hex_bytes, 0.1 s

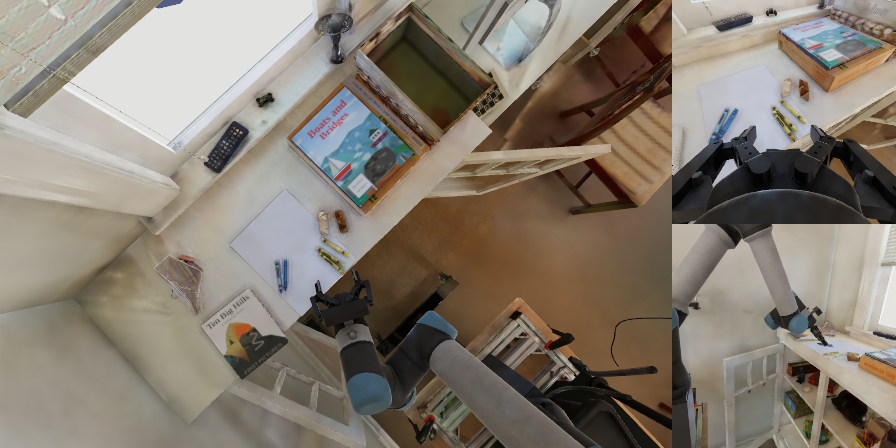R -1 772 -91, -22 71 67, 96 3 29, 85. Camera 1227, 0 100 6, 100 0 0

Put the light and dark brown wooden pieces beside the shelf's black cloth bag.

8928398AB7BD7FE82200A
